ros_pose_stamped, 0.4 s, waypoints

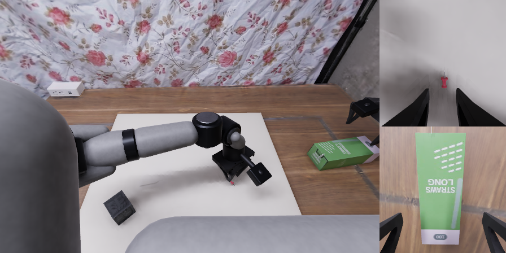R 448 -468 135, -4 18 -98, 98 18 0, 88. L 351 -70 48, -17 -10 -98, -55 84 0, 30. Base. Camera 62 61 557, 70 0 -72, -1 -100 0
right_pose: {position: {x: 0.4482, y: -0.4685, z: 0.1346}, orientation: {x: -0.637, y: -0.765, z: -0.057, w: 0.072}}
right_gripper: {position: 0.0883}
left_pose: {position: {x: 0.3506, y: -0.0698, z: 0.0479}, orientation: {x: 0.284, y: -0.954, z: 0.026, w: 0.096}}
left_gripper: {position: 0.0297}
base: {forward: 0.0000, left: 0.0000, turn_left: 0.000}

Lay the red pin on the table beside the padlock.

right_pose: {position: {x: 0.4485, y: -0.4687, z: 0.1345}, orientation: {x: -0.637, y: -0.765, z: -0.057, w: 0.071}}
right_gripper: {position: 0.0900}
left_pose: {position: {x: 0.3519, y: -0.0673, z: 0.0353}, orientation: {x: 0.288, y: -0.952, z: 0.025, w: 0.098}}
left_gripper: {position: 0.0298}
